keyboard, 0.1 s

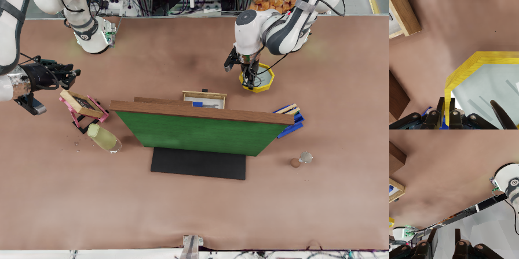R -413 647 444, 35 68 64, -81 -13 57, 26. L 248 938 547, 23 95 -20, 45 8 89, 8. Camera 1042, -1 94 34, 100 2 0

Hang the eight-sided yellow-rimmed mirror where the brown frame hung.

L> a6 r22 s9 k4 q1 j1 x8
